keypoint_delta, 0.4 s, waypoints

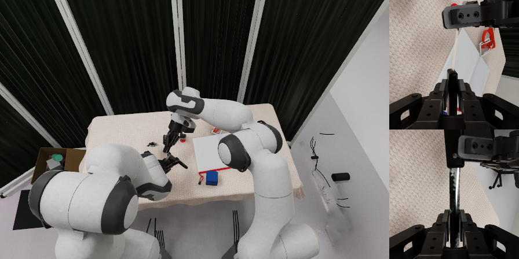R -142 1033 577, -40 65 -65, -43 -75 -49, 11. L -96 1026 505, 56 60 57, 40 -80 45, 13. Camera 1156, 0 83 56, 100 0 0

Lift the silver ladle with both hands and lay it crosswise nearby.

R498499498497490493506506504 L500499497491511496502491507
